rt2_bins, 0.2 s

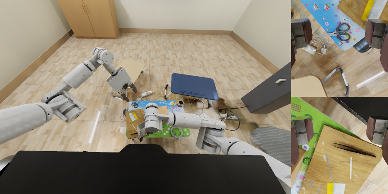R 304 -16 76, -5 6 -100, -55 83 7, 101. L 621 125 228, 4 -33 -94, -73 63 -26, 101. Base. Camera 65 -3 965, 59 0 -80, 2 -100 2

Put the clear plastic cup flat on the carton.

0 137 103 127 133 127 149 0 128 128 128 128 128 128 2 128 128 128
